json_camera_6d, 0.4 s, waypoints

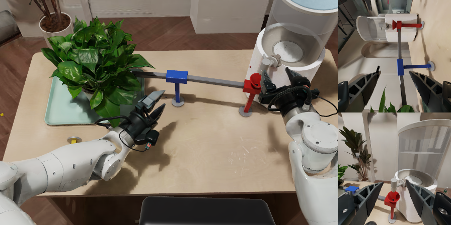R 287 -100 879, -12 -72 69, 99 -10 8, 54. L -25 -39 994, 63 -65 43, 0 55 83, 67. Camera 965, 0 -56 -83
{"right": {"position": [0.287, -0.100, 0.879], "rotation": [-0.012, -0.690, -0.724, 0.992, -0.097, 0.076], "gripper": 0.054}, "left": {"position": [-0.025, -0.039, 0.994], "rotation": [0.775, 0.525, -0.352, 0.004, 0.552, 0.834], "gripper": 0.067}}

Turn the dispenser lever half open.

{"right": {"position": [0.287, -0.099, 0.879], "rotation": [-0.013, -0.688, -0.726, 0.992, -0.098, 0.075], "gripper": 0.055}, "left": {"position": [-0.023, -0.026, 0.977], "rotation": [0.772, 0.527, -0.355, 0.006, 0.553, 0.833], "gripper": 0.068}}
